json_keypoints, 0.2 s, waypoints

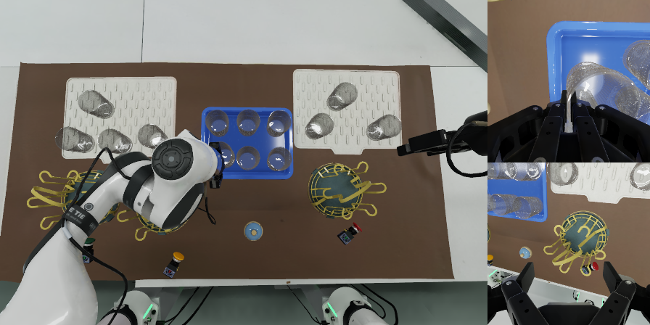R 528 -387 349, -10 29 -95, 3 -95 -30, 88. L 521 57 139, 6 -15 -99, 100 1 6, 7. Camera 449 -1 856, 12 -2 -99, -1 -100 2
{"right": {"points": [540.1, -422.2, 462.6, 526.8, -335.6, 364.5, 530.0, -438.2, 332.5]}, "left": {"points": [514.1, 74.5, 257.1, 534.5, 57.0, 139.4, 507.8, 56.8, 137.8]}}

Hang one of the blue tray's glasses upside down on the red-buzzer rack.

{"right": {"points": [544.8, -413.2, 460.9, 532.1, -314.6, 374.8, 529.4, -412.6, 330.3]}, "left": {"points": [494.9, 82.4, 290.1, 513.5, 44.0, 177.5, 493.3, 44.0, 176.0]}}
